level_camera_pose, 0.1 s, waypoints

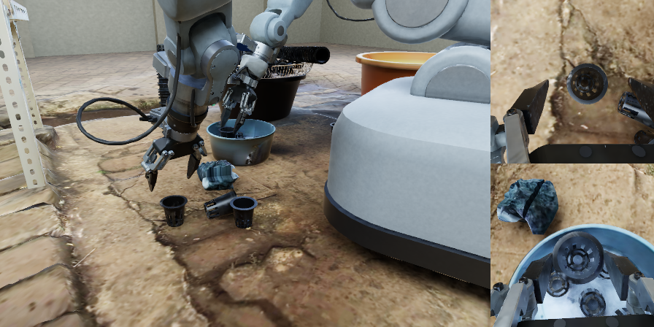R -47 297 963, -37 86 -34, -67 0 74, 55. L -148 308 641, -29 91 31, 73 0 68, 83. Camera 402, 0 39 92, 100 0 0
R488574491463586466433500574055 L463577410471591531573500568083

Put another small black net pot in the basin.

R488579491463587467433499574044 L463582410472591530573500568084
